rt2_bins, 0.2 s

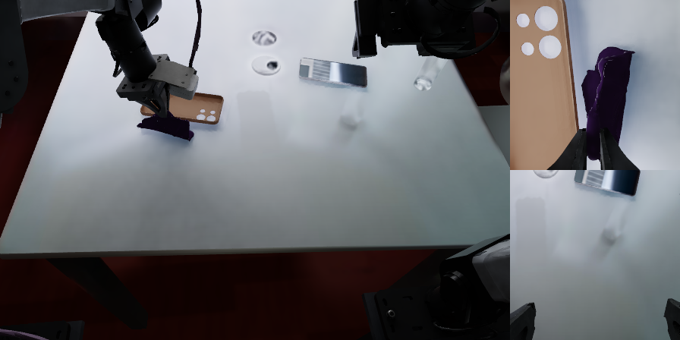R 299 -239 263, 47 -1 -88, -1 -100 1, 88. L 412 105 45, -10 -24 -97, -96 29 3, 9. Camera -88 3 566, 55 -10 -83, -10 -99 5

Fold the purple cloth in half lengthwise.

0 128 128 128 128 128 128 0 125 131 126 131 128 129 255
